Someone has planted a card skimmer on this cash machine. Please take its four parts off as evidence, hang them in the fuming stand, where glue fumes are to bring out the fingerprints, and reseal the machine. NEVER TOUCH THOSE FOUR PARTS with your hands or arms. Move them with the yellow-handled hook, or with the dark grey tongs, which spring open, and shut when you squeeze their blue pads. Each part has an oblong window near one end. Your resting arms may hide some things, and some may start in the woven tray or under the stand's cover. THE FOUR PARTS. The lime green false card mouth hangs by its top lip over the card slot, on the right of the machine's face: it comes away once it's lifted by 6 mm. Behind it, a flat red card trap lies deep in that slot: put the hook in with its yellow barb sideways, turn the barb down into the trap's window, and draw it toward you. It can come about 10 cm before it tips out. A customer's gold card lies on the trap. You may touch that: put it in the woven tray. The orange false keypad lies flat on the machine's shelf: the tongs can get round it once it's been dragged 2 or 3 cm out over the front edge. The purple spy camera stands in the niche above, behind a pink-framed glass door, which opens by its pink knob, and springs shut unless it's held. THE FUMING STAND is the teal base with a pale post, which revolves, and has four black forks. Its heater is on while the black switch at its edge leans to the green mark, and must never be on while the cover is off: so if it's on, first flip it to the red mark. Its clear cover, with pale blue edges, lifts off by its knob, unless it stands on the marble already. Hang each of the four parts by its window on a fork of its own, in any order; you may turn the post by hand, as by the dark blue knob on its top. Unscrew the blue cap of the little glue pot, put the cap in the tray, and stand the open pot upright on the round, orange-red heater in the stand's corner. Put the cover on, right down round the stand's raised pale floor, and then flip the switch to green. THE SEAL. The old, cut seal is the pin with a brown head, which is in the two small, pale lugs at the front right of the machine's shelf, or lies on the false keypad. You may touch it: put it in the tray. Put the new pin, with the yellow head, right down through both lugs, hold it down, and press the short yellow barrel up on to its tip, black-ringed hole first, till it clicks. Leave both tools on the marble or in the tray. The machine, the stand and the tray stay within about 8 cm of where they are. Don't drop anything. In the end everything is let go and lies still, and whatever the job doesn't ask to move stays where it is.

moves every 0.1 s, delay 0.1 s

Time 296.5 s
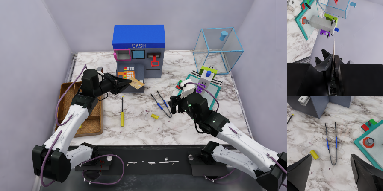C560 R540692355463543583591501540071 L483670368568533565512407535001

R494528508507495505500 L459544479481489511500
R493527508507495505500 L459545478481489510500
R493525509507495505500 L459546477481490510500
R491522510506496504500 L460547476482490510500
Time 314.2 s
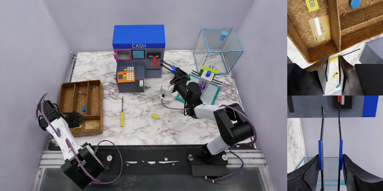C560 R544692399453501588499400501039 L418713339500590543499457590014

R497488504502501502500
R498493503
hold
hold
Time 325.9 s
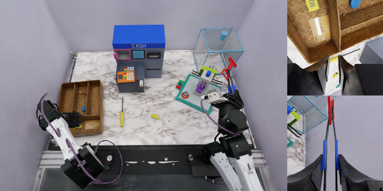C560 R600661348529497596551416482025 L418713339500590543499457590014

R519520498485509519490
R511527504483507520490
R505531507483504519490
R503529506485504517490
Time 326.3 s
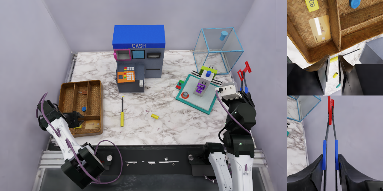C560 R609660345543509590562424478025 L418713339500590543499457590014

R502526504487505516490
R502524503488505515490
R502523503488506515490
R504523503488508515490
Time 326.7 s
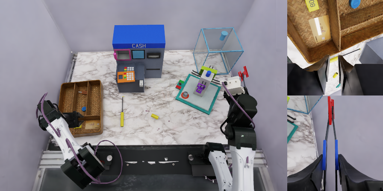C560 R611664347545522586571432480025 L418713339500590543499457590014

R503523504488508516490
R502524504488508516490
R502524503488509517490
R501525502488509517490
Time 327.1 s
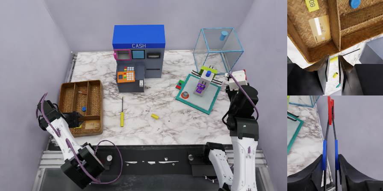C560 R612666349547535581579442479025 L418713339500590543499457590014

R500525502487510517490
R499526503487510518490
R498526503487510518490
R498527502486510518490
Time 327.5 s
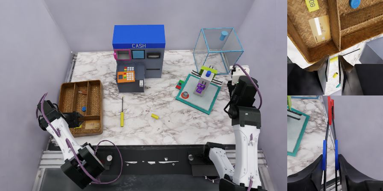C560 R612670353548548574585453476025 L418713339500590543499457590014

R496527501486510519490
R495526501487510519490
R494526501487510519490
R493526500487509519490
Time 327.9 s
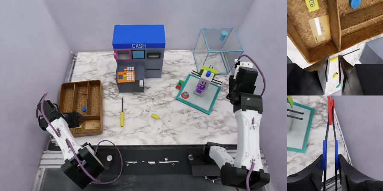C560 R613675357546562564589465470025 L418713339500590543499457590014

R493526499486509520490
R493523498487509520490
R492524498487509520490
R491525497486509520490
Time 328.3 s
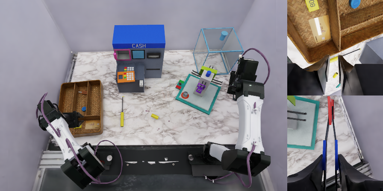C560 R613679360540574554590478464025 L418713339500590543499457590014

R490525496486508519490
R490522495487507518490
R490520493488506516490
R490518491488506514490
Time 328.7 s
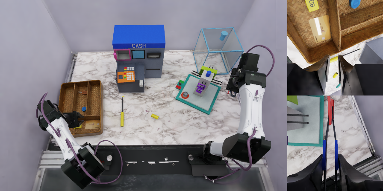C560 R613683364532583546590489457025 L418713339500590543499457590014

R490516491488505514490
R491516491488505513490
R492516490489504512490
R492514488490503509490
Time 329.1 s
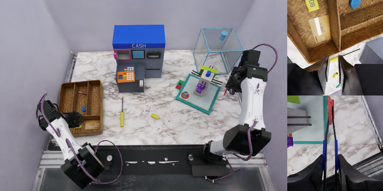C560 R612686366526588541588496452025 L418713339500590543499457590014

R491511486491501507490
R492508486492500505490
R493508486493499504490
R493509486492499504490
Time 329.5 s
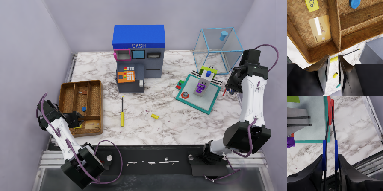C560 R612687366524589539587499450025 L418713339500590543499457590014

R494509486492499503490
R495508487493499503490
R496507489494499502490
R497505493496499502490
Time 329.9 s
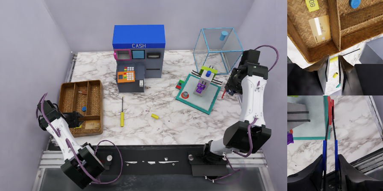C560 R611688364522591535587499450025 L418713339500590543499457590014

R499504496
R500503498
hold
hold
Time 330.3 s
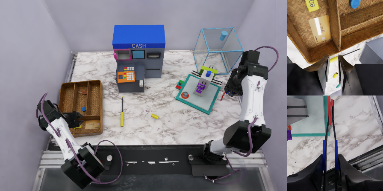C560 R610688362520592533587499450025 L418713339500590543499457590014

hold
R496502502
R493502504501500499490
R489503506502500500490
R487504507503500500490
R486504508504500500490
R487502509505501499490
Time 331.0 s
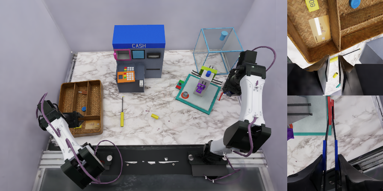C560 R607690363519593533588499452025 L418713339500590543499457590014

R491499508505501499490
R495497506505502498490
R499496504505502498490
R501496503504502498490
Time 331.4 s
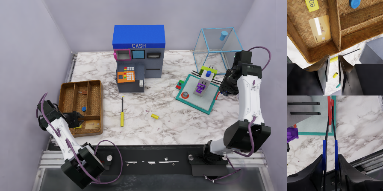C560 R604691364517593534588501453025 L418713339500590543499457590014

R500495502504502498490
R500495502504502498490
R500495502504502498490
R501496501503501498490
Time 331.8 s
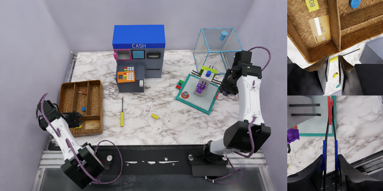C560 R604691365518592535587501452025 L418713339500590543499457590014

R498498503
R495500504
R491502505
R490502506
